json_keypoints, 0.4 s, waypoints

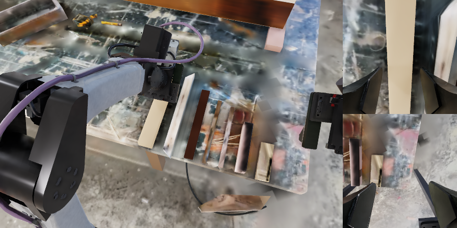R 244 -166 156, 54 -4 -84, -9 -100 -1, 85. L 411 192 36, 51 -12 -85, -22 -98 1, 61. Camera 45 115 624, 46 7 -89, 6 -100 -4
{"right": {"points": [179.0, -160.9, 256.9, 248.8, -113.4, 156.8, 239.8, -218.2, 156.0]}, "left": {"points": [349.6, 206.0, 138.0, 401.7, 152.3, 35.9, 419.5, 231.0, 35.5]}}

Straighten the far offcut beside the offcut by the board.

{"right": {"points": [178.9, -160.9, 257.0, 248.8, -113.0, 156.8, 239.8, -218.5, 156.1]}, "left": {"points": [330.3, 223.6, 232.8, 381.6, 160.7, 130.9, 402.1, 260.0, 130.4]}}
